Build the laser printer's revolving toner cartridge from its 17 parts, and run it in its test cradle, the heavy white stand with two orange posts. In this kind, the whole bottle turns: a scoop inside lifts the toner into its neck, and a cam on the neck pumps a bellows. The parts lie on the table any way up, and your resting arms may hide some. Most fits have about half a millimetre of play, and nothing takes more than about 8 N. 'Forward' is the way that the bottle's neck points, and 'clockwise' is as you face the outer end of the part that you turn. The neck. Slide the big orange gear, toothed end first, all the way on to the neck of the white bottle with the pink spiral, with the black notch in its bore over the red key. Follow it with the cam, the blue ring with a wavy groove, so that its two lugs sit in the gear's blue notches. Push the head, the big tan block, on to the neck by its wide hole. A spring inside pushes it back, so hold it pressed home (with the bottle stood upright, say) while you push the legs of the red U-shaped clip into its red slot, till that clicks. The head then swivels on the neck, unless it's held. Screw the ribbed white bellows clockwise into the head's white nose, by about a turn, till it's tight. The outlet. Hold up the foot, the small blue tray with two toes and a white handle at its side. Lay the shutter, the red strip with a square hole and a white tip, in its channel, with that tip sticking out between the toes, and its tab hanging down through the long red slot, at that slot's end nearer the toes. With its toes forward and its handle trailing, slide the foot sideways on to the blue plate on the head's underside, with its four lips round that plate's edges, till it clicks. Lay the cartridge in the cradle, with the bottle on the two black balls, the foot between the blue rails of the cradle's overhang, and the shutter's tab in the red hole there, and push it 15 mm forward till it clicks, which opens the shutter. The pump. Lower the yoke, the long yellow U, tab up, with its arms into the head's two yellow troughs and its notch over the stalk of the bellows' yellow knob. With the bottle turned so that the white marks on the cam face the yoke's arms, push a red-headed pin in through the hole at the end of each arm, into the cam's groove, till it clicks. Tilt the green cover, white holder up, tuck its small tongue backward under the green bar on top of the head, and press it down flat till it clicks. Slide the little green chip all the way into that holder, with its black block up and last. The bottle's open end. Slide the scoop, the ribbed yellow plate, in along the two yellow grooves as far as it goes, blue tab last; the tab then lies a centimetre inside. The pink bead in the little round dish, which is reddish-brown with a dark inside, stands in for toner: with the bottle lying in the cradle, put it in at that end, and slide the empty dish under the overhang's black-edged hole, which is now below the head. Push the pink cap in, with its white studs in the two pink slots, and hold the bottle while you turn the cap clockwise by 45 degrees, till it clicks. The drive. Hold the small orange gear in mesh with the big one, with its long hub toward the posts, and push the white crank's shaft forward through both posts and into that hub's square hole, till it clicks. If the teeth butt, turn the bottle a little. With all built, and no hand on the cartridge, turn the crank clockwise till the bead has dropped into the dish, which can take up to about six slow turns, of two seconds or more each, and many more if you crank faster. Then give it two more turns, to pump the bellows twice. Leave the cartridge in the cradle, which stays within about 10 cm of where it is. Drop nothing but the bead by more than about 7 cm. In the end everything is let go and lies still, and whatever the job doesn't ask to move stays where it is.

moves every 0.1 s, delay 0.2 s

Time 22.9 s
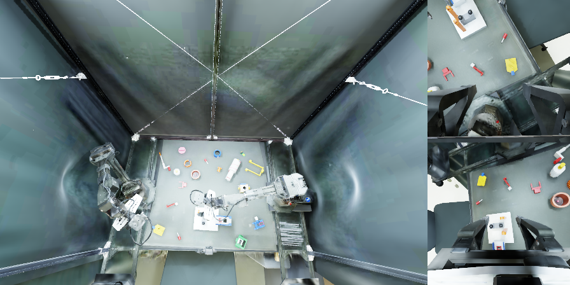C564 R488767283439579493516521597064 L426731265532594486551496586064

R510501541515491492500
R512502540514490491500
R513504541513490490500
R515504541513490490500
